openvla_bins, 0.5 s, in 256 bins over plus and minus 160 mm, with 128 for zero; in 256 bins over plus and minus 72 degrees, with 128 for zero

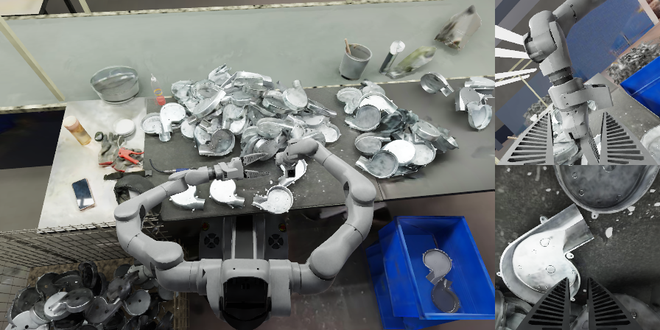R 179 -3 1516, -6 17 98, -99 9 -8, 28. L 87 -4 1321, 97 -17 17, 14 97 20, 79. Camera 1402, 2 -47 -88

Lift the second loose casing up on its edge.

128 129 134 128 128 128 63 128 128 128 128 128 128 170
